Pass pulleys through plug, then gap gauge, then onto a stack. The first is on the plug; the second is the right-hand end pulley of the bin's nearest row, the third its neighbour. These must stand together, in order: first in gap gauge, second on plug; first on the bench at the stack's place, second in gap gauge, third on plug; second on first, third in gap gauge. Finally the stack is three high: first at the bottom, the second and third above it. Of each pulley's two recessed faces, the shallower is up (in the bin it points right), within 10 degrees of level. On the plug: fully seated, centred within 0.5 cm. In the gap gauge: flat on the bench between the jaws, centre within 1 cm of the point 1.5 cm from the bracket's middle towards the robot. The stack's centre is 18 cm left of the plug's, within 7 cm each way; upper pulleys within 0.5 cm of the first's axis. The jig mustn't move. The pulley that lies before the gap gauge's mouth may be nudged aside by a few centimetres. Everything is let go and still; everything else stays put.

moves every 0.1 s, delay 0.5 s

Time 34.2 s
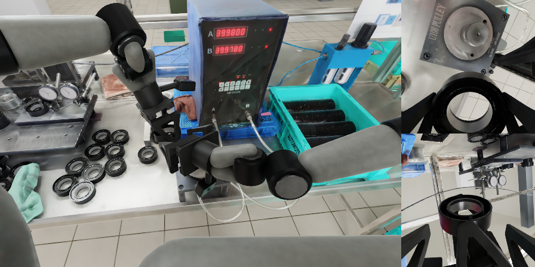C545 R489585329435530570425486436079e598528288 L482592341532593483548469418067e426518283

R559503521 L543510497518516502490
R558502520 L529512500512511501490
R558502521 L518514499506506500490
R550500519 L507514501503502500490
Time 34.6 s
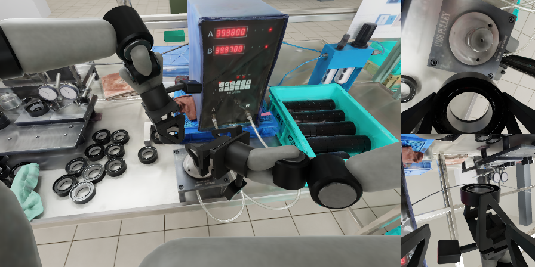C545 R505584333435529570425487435079e605520278 L487593341527596494541483410067e426519284

R542498517 L503514502
R527499510 L504509502
R518500507 L503505502
R507500502 L502502503
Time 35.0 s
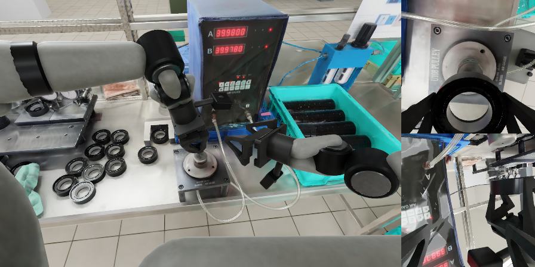C545 R528587340435531570424487436079e610516268 L499599340525597506527499404067e428524288

R502498500 L502500503
R501498500 L502499504
L502498503
L503498503
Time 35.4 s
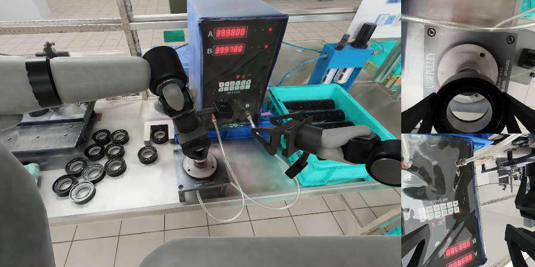C545 R540587345436530571424488436079e611515264 L500603339525597506526499404067e428526289

L502499502
L501499501
hold
hold
